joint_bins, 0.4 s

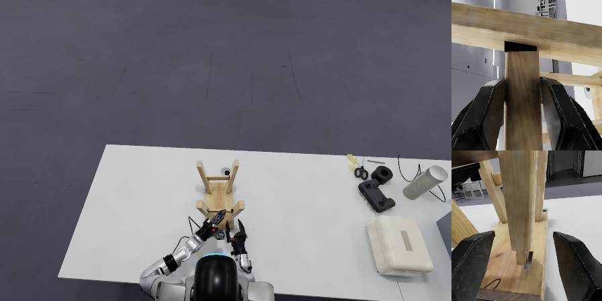R joints 18 -3 22 -14 7 -7 -6, 299 -60 97, 97 22 4, 23 -96 -17, 49. L joints -19 37 -51 -20 59 13 4, 316 -17 167, 74 -67 10, 14 0 -99, 28. Camera -97 -5 1207, 57 -1 -82, 2 -100 3

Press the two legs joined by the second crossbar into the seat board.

118 125 141 143 130 118 105 142 128 127 127 132 128 127 132 0
